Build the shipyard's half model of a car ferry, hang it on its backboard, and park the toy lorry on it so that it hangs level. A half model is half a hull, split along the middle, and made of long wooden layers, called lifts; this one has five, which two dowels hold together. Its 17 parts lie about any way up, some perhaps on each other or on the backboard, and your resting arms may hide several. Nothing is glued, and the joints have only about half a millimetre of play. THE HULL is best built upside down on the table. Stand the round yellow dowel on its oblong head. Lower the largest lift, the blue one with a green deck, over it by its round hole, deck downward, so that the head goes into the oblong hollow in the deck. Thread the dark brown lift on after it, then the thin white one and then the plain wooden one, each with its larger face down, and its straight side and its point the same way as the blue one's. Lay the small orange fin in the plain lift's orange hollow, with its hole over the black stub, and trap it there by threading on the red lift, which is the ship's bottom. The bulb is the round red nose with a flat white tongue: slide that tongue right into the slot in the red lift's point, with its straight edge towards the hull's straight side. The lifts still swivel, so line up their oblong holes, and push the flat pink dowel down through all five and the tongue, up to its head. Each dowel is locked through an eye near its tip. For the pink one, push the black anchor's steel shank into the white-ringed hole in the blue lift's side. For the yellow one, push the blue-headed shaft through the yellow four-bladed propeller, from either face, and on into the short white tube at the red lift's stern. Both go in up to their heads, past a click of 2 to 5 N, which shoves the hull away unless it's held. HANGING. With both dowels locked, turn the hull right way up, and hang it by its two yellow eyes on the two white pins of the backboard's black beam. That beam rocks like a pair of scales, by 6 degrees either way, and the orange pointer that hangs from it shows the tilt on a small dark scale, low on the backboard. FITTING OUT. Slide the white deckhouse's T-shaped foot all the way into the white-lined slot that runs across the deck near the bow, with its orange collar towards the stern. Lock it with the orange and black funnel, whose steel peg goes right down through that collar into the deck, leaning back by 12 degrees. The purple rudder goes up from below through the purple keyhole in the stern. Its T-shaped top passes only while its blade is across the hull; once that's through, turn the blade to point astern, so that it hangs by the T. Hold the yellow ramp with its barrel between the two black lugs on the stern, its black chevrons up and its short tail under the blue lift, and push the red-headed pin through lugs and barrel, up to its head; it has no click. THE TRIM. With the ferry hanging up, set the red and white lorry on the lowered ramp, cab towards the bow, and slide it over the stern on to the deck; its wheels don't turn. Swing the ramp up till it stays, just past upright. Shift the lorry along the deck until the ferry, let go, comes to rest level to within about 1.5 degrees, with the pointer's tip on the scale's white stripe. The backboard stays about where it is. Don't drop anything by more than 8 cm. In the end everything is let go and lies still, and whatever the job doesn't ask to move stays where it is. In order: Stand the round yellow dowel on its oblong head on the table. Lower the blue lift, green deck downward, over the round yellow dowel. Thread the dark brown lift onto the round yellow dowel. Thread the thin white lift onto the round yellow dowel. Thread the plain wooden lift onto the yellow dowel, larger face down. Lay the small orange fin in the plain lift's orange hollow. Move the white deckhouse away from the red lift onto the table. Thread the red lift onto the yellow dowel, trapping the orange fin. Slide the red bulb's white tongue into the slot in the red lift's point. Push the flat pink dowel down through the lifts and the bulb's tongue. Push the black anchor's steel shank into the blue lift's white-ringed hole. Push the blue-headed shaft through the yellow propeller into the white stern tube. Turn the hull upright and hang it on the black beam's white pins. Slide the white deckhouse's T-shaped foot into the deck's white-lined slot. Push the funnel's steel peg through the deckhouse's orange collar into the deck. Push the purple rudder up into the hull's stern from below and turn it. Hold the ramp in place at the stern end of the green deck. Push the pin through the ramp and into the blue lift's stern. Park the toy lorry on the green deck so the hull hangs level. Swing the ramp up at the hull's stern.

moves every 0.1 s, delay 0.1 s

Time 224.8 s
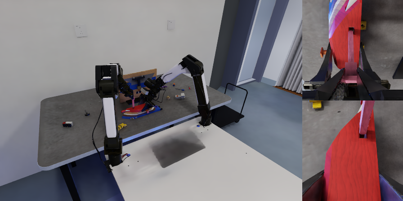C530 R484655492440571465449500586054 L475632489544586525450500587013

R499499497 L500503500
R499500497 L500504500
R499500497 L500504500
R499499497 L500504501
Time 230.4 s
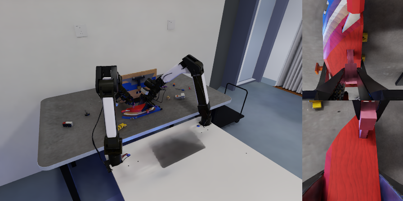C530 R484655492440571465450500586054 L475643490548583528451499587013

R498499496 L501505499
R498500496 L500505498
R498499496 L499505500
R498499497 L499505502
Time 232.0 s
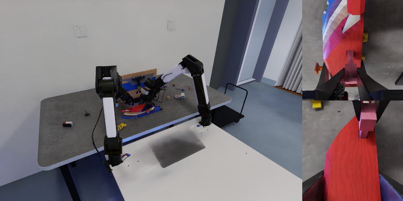C530 R484655492440571465450500586054 L475644490548583528451499587013

R498499496 L500503500
R498499497 L500503500
R499500496 L500503500
R499500496 L500503500
R498499497 L500506500
R498499497 L500509500500500500500
R498499496 L500510500
R499499496 L500511501
R498500496 L500512501
R498499497 L500513500
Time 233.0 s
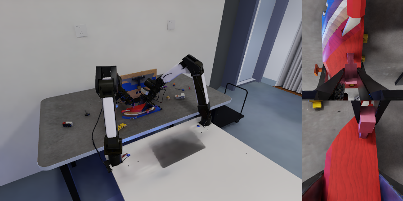C530 R484655492440571465450500586054 L475645490549582529451499587013

R498499497 L500513500
R498499496 L500510501
R498499496 L500509501
R498500496 L500509500
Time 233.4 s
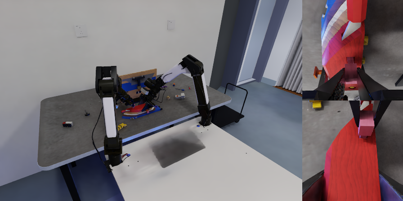C530 R484655492440571465450500586054 L475646490550582530451499587013

R498500496 L500509500
R498499496 L500509500
R498499496 L500509500
R498499497 L500509500
R498500496 L500509500
R498500496 L500509500
R498499496 L500509500
R498499496 L500509500
R498500496 L500509500
R498499496 L500509500
R498499496 L499506501500500501500
R498500496 L499504502500500500500
R498499497 L501504501
R498499496 L502504500
R498499496 L501504499
R498499496 L499504498
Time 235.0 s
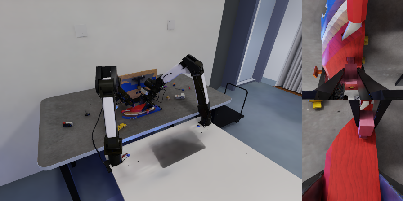C530 R484655492440571465450500586054 L475646490550581530450499587013

R498499496 L499504500
R498499496 L500504502
R498500496 L500504501
R498500496 L500504500
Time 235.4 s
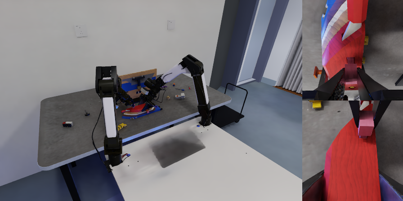C530 R484655492440571465450500586054 L475646490550581529451499587013

R498499496 L500504500
R498499496 L500504500
R498499496 L500504500
R498499496 L500504500
R498500496 L500504500
R498500496 L500504500
R498499496 L500504500
R498499496 L500504500
R498499496 L500504500
R498499496 L500504500
R498500496 L500504500
R498499496 L500504500
R498499496 L500504500
R498499496 L500502501
R498499496 L500500501
R498500496 L500498502500500500500
R498499496 L500496502
R498499496 L501496501
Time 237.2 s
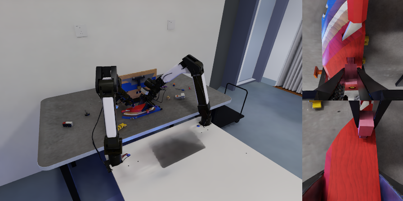C530 R484655492440571465450500586054 L475646490550582529451500587013

R498500496 L503497499
R498499496 L501498498
R498499496 L499498498
R498499496 L498499499
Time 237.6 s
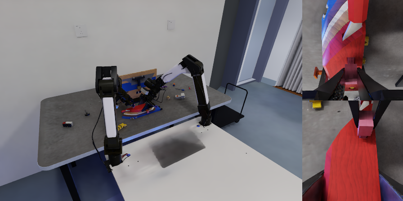C530 R484655492440571465450500586054 L475646490549582529450499587013

R498499496 L498500501
R498499496 L499502501
R498500496 L499503502
R498499496 L500504502
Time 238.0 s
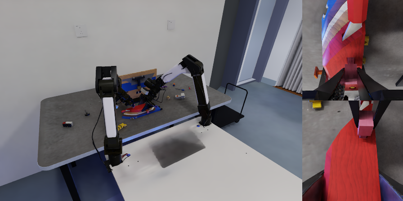C530 R484655492440571465450500586054 L475646490550581529451499587013

R498499496 L501505502
R498500496 L501504501
R498499497 L502504499
R498499497 L500504499
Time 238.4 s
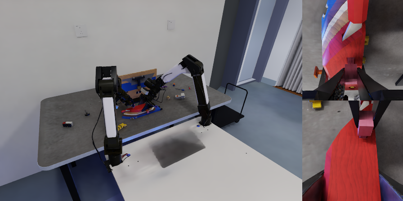C530 R484655492440571465450500586054 L475646490550581530450499587013

R498499496 L498504499
R498499496 L499504501
R498500496 L500504503
R498500496 L500504501
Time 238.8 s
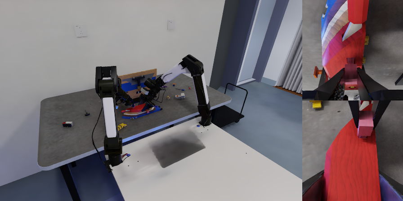C530 R484655492440571465450500586054 L475646490551581530450499587013

R498499496 L500504500
R498499496 L500504500
R498499496 L500504500
R498500496 L500504500
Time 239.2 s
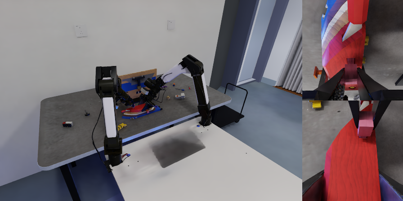C530 R484655492440571465450500586054 L475647490551581530450499587013

R498499496 L500503500
R498499496 L500503500
R498500496 L500503500
R498499496 L500503500
R498499496 L500503500
R498499496 L500503500
R498499496 L500503500
R498499496 L500503500
R498500496 L500503500
R498499496 L500503500
R498499496 L500503500
R498500496 L500502500500500500500
R498499496 L500504500
R498499496 L500505500
R498500496 L500506500
R498499496 L500507500
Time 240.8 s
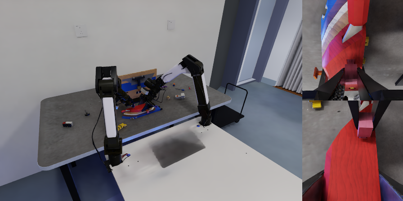C530 R484655492440571465450500586054 L475647490551581530450499587013

R498499496 L500507500
R498499496 L500506500
R498500496 L500506500
R498499496 L500505500
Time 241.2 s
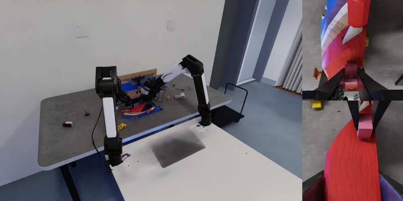C530 R484655492440571465450500586054 L475648490551580531450499587013

R498499496 L500505500
R498500496 L500505500
R498500496 L500505500
R498499496 L500505500
R498499496 L500504500
R498499496 L500505500
R498499496 L500505500
R498499496 L500504500
R498499496 L500504500
R498499496 L501504501
R498499496 L501503501500500500500
R498499496 L501503500
R498499496 L500503498
R498500496 L499503500
R498499496 L499503502
R498499496 L500503501
R498499496 L500502500
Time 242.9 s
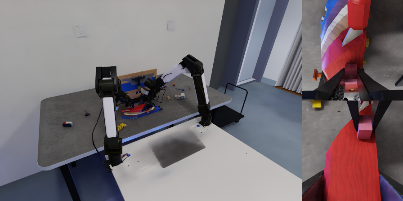C530 R484655492440571465450500586054 L475648490551580530450499587013

R498499496 L500502500
R498499496 L500502500
R498500496 L500502500
R498499496 L500502500
R498499496 L500502500
R498499496
R498500496
R498499496
R498499496
R498500496
R498499496
R498499496
R498499496
R498499496 L500501500500500500514
R498499496 L500501500500500500513
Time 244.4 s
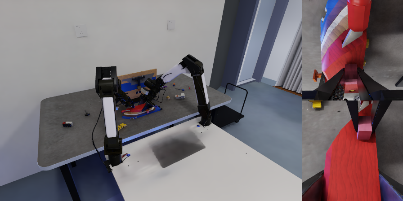C530 R484655492440571465450500586054 L475649490552580531451499587017

R498500496 L499500499500500500508
R499500496 L498500499
R498499497 L498500498
R498499496 L498500498
R499500496
R499500496
R498499497
R498499496
R499499496
R499499496
R498500496
R499500496
R499499497
R499499496
R499499496
R499500496
R499500496
R498499497 L494491496
R499499497 L488482493
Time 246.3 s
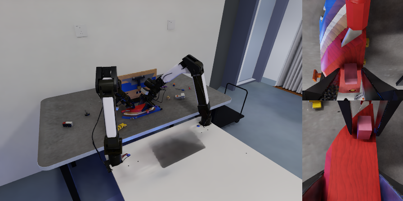C530 R484655492440571465450500586054 L475649489551580530451499587025

R499500496 L476474491502502503528
R499500496 L471467494506506505528
R499499497 L469470495508508507516
R499499497 L471476493508509508500
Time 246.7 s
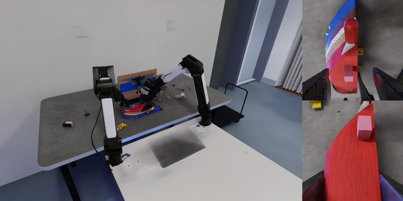C530 R484655492440571465449500586054 L461641484544585529453494588053

R499500496 L472478493508510508500
R499499496 L484482499507508505500
R499499497 L483485499508509506500
R499499497 L477485497509511508500
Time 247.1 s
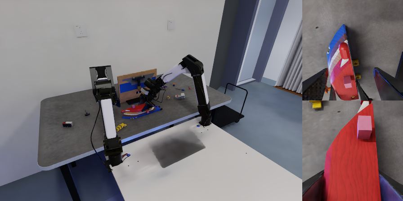C530 R484655492440571465449500586054 L452638480537589527463487592053

R499499496 L478485499509510507500
R499499496 L480489503510512509500
R499499497 L479493506512514511500
R499500496 L476497510513516513500
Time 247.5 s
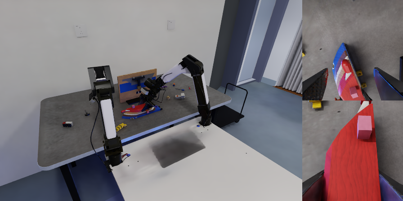C530 R484655492440571465449500586054 L441637477528592528478478595053

R499500496 L476500514514516513500
R499499497 L478504517515516513500
R499499496 L480505520516516513500
R499499496 L480504521516516514500
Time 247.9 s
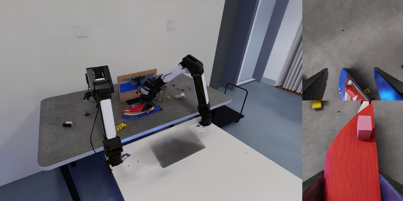C530 R484655492440571465449500586054 L432642478518593533500467594053

R499499497 L480504522515517514500
R499500497 L480503521515516515500
R499500496 L480502520515516516500
R499499496 L480500520514516516500
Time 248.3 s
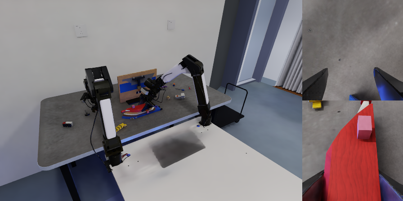C530 R484655492440571465449500586054 L424647480508592539524460589053

R499499497 L479499520514516517500
R499500497 L480500519513516517500
R499499496 L479499518512515517500
R499499496 L480497517512515518500
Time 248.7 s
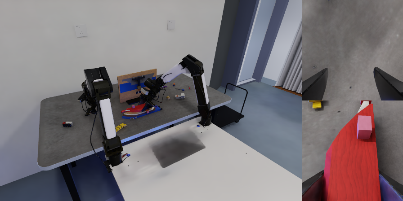C530 R484655492440571465449500586054 L416652482497589545546461580053

R499500496 L480496516511515519500
R499500497 L480495516511515519500
R499499497 L479494516510515519500
R499499496 L480493514509515519500
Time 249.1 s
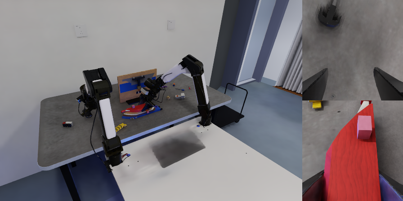C530 R484655492440571465449500586054 L409656482485585550566471569053

R499500497 L481492514509515520500
R499500496 L488489514509511513500
R499499496 L490488514508510512500
R499499497 L490488513508510512500
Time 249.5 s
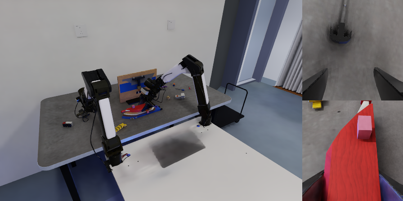C530 R484655492440571465449500586054 L403657482477581554578483560053

R499500497 L490489512507509512500
R499499496 L493487514508507509500
R499499496 L495487514508507508500
R499500497 L494487513507507508500
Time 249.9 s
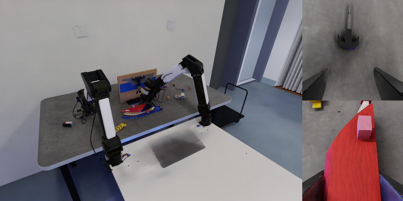C530 R484655492440571465449500586054 L400658482471578555583492555053

R499500496 L493488512507507509500
R499499496 L493488511507507509500
R499499497 L494487512507507509500
R499499497 L497486513507506506500
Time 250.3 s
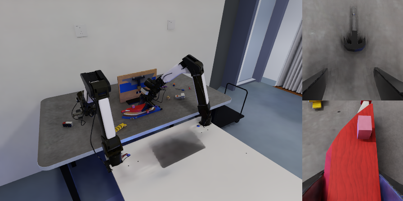C530 R484655492440571465449500586054 L397659480466576556586501551053

R499500496 L499486514507505503500
R499500496 L501486514507504501500
R499499497 L501486514508504501500
R499499497 L501486515508504501500
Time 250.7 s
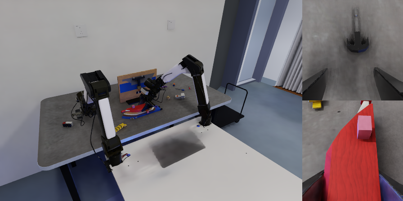C530 R484655492440571465449500586054 L397659480465575556587502550053

R499500496 L501486515508504501500
R499500496 L502489511506503500500
R499499497 L501492507504502500500
R499500497 L501496504
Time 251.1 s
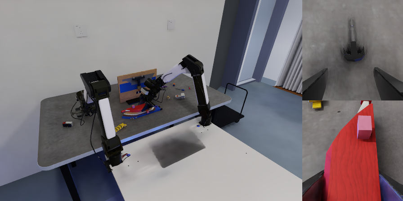C530 R484655492440571465449500586054 L397656483467572561588500548053

R499500497 L500498502
R499499496
R499499497
R499500497
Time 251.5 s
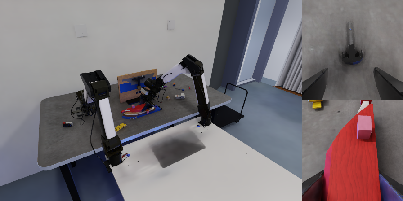C530 R484655492440571465449500586054 L397656484467571562588500547053

R499499496
R499499496 L498507507500497500500
R499500497 L496513512500496500500
R499500497 L496511509499496500500
R499499497 L495508506500496500500
R499499497 L494508506500496500500
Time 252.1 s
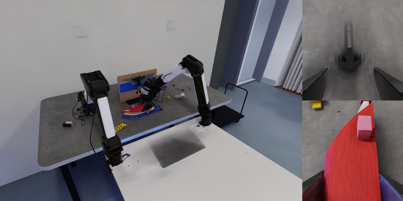C530 R484655492440571465449500586054 L395659488465571561586499550053

R499500496 L496509506499497500500
R499499496 L496507505
R499499497 L496506504
R499500497 L497506503
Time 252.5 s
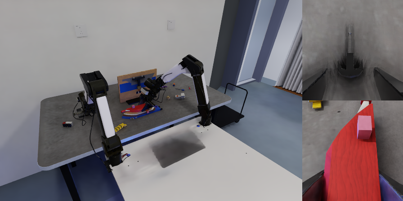C530 R484655492440571465449500586054 L394662490464571560586499552053

R499500496 L497505503
R499499497 L496506504
R499499497 L496506503
R499500497 L498504501
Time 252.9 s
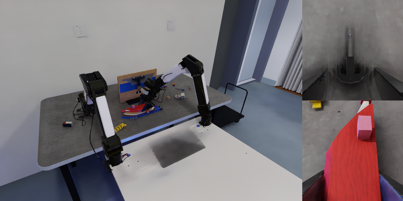C530 R484655492440571465449500586054 L393664491464571560586499552053

R499500496
R499499496 L499501499500499501460
R499499497 L500502499500499501460
R499500497 L500502498499499500461
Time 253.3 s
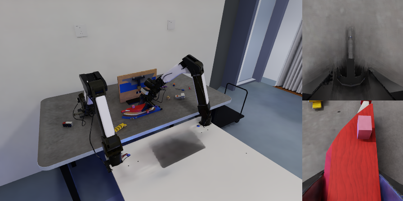C530 R484655492440571465449500586054 L393664492463571561585500552030

R499500496 L500502498499499500470
R499499496 L500503498499500499471
R499499497 L500502498499500500471
R499500497 L501502499
R499500496 L500502499
R499499497 L500502498
R499500496 L500502499
R499500496 L501502499
R499499497 L501502499
R499499497 L500502499
R499499497 L500502499
R499500496
R499500496
R499499497
R499499497
R499499496
R499500496 L506491497499500499490
R499500497 L512480495
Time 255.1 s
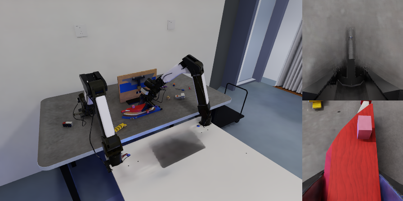C530 R484655492440571465449500586054 L393664491463572559585500553030

R499499497 L525481497497501497490
R499499496 L533484503498501497490
R499499497 L539489503498501497490
R499500497 L524491503
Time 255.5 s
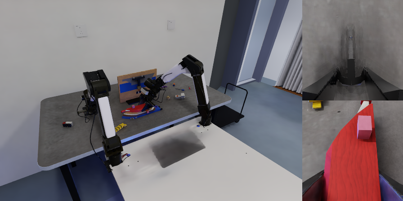C530 R484655492440571465449500586054 L405660489467578554586501551030

R499500497 L522491501500500499490
R499499497 L528491499499500499490
R499499496 L537490499498502498490
R499500496 L524491501
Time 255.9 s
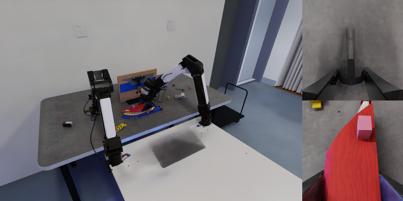C530 R484655492440571465449500586054 L417660487469581550587502550030

R499499497 L522492498499500499490
R499499497 L528491495498500500490
R499500496 L536491493497501500490
R499499497 L522492496
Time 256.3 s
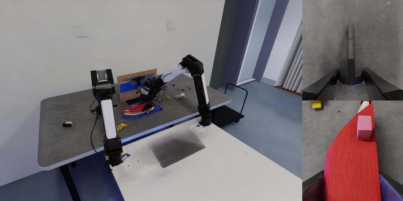C530 R484655492440571465449500586054 L428659483471585544588505548030

R499499497 L520492493500500500490
R499500497 L525490489499500501490
R499500496 L533489487498502501490
R499499496 L521492493
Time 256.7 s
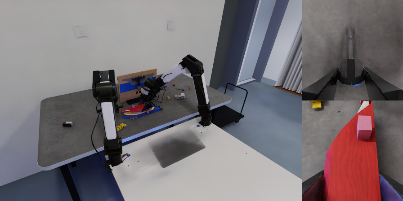C530 R484655492440571465449500586054 L438658478471587540588509546030

R499499497 L518492490499500501490
R499500497 L522490485499501503490
R499500497 L529489480498502503490
R499499497 L518491488
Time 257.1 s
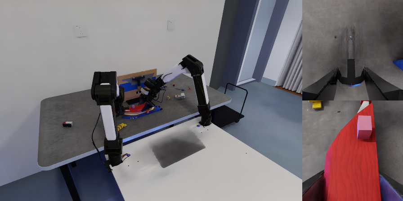C530 R484655492440571465449500586054 L446656471469588536589515542030

R499499496 L516492487500500503490
R499499496 L520490482500501505490
R499500497 L526490478500502505490
R499500497 L516492486501500503490
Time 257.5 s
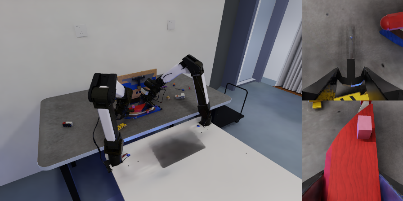C530 R484655492439571465449500586054 L454655463464588533590522538030

R499499496 L519493490505499503490
R499499496 L527492490508499504490
R499500497 L533492487510500505490
R499500497 L519493493508498503490
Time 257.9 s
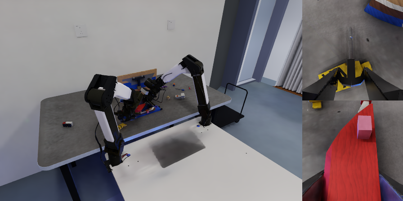C530 R484655492439571465449500586054 L464654457459584537589527536030

R499499496 L520497504511496499490
R499499497 L529501512515496496490
R499500497 L537503515517496494490
R499499497 L535503515517495492490
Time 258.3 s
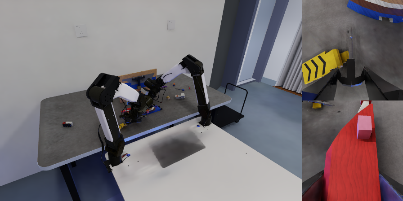C530 R484655492439571465449500586054 L473656458458579545588523541030

R499499497 L532502514516495491490
R499500496 L528501513514495491490
R499500496 L524500512512496492490
R499499497 L517497510510497494490
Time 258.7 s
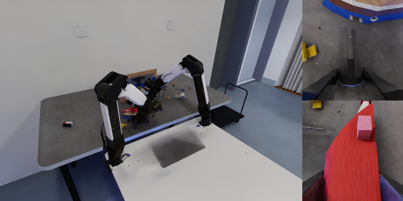C530 R484655492439571465449500586054 L483660460462575553588512547030

R499499497 L513498509508498495490
R499500497 L511500508507498495490
R499499496 L511501508506498495490
R499499496 L509500507506498495490
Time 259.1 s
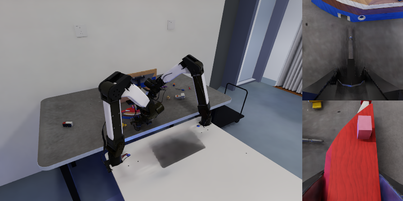C530 R484655492439571465449500586054 L486662462463574556587507549030

R499500497 L508500507506499496490
R499499497 L509500507506499496490
R499499497 L509500506505499496490
R499499496 L508498506505499496490
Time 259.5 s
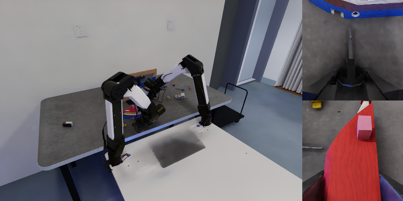C530 R484655492439571465449500586054 L488663463464572559587503550030

R499500496 L506497504504499496490
R499500497 L505497503503500497490
R499499497 L504497503502500497490
R499499496 L504497503502500497490
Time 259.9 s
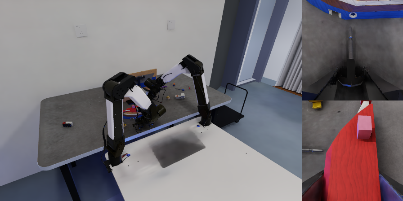C530 R484655492439571465449500586054 L488664463464572560587502550030

R499499496 L504497503502500497490
R499500497 L503497502
R499500497 L502498501
R499499496
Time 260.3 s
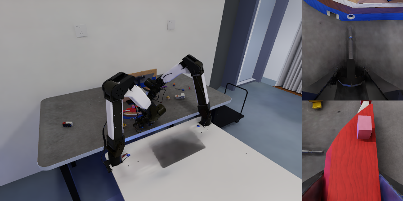C530 R484655492439571465449500586054 L489663464465572561587500550030

R499499496
R499500497
R499500497
R499499497
R499499497
R499500496 L500500501503500498490
R499500496 L500500501505500497490
R499499496 L500499501507500497490
R499499497 L499498502508500497490
